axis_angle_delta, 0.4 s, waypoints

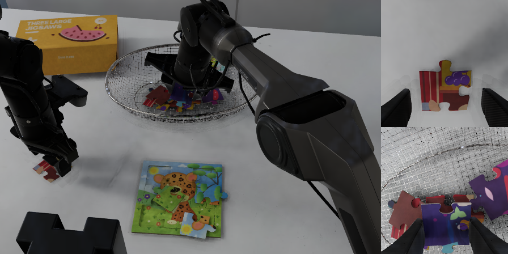R 492 30 48, 30 20 -93, -7 -97 -24, 43. L 305 238 29, 0 0 -100, -53 -85 0, 68. Camera -116 -72 616, 67 10 -74, 14 -99 0

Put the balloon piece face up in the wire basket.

right position: 0.0 0.2 0.2; rotation: -0.40 -0.17 0.90 1.1; gripper: 5.4
left rotation: 0.11 0.73 -0.67 0.1; gripper: 6.9
